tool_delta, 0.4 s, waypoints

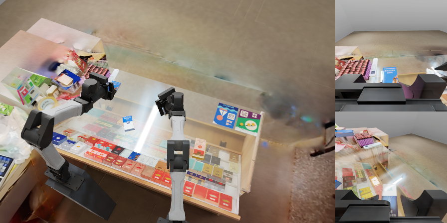R -26 1199 759, -49 49 72, 82 -2 57, 66. L -315 1090 794, 39 40 83, 91 -1 -42, 49. Camera 1223, 0 86 52, 100 0 0

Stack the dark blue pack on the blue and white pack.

R486498505501497502494 L500500500500500500494
